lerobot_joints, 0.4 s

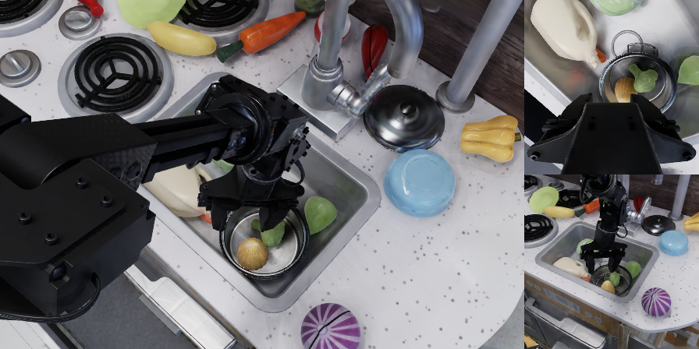R joints 6 24 22 8 56 -46, 286 51 15, -22 8 -97, 72 -66 -22, 39. Camera 138 -114 550, 33 31 -89, 68 -73 0
{"j1.pos": 6.5, "j2.pos": 24.3, "j3.pos": 21.6, "j4.pos": 7.9, "j5.pos": 56.3, "j6.pos": -46.3, "grip.pos": 78}

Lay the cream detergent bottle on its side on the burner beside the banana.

{"j1.pos": 9.8, "j2.pos": 27.8, "j3.pos": 16.1, "j4.pos": 7.4, "j5.pos": 63.1, "j6.pos": -60.3, "grip.pos": 76}
